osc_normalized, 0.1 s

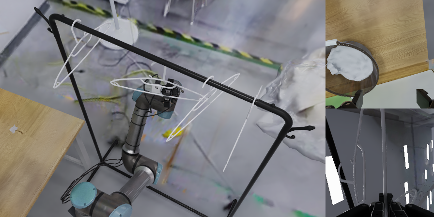R -61 -771 502, -33 61 72, -35 63 -70, 8. L 379 356 436, 48 2 -88, -1 100 1, 87. Camera -566 -134 1671, 34 -42 -84, -76 -65 1

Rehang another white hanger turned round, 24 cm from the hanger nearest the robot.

[0.050, 0.114, 0.032, -0.002, 0.001, -0.292, 1.00, 0.000, 0.000, 0.000, 0.000, 0.000, 0.000, -1.00]
